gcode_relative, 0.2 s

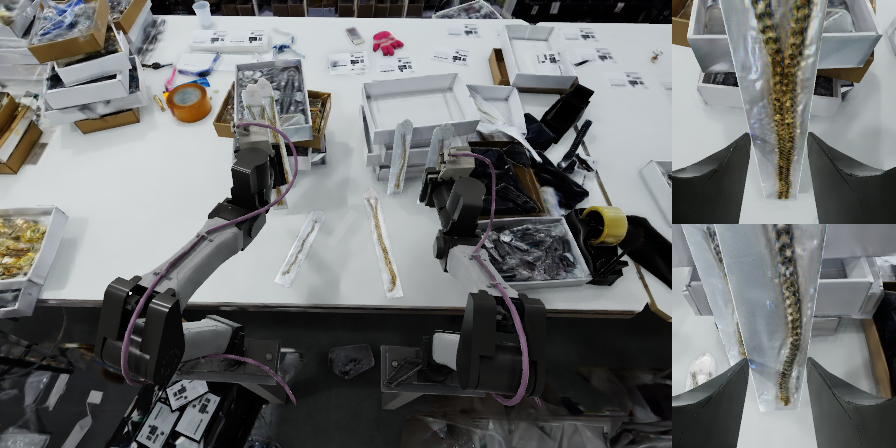R 399 -224 184, 98 10 -15, 11 -99 1, 42. L 398 171 219, 97 10 -24, 12 -99 5, 42. Camera -153 -22 878, 51 3 -86, 5 -100 0

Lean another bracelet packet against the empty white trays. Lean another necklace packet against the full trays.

T1 G91 G1 X13.6 Y-3.7 Z-3.9 A0.3 B-1.9 C0.2 S28.3
T2 G91 G1 X12.5 Y6.5 Z-5.7 A0.3 B-1.6 C0.9 S27.8
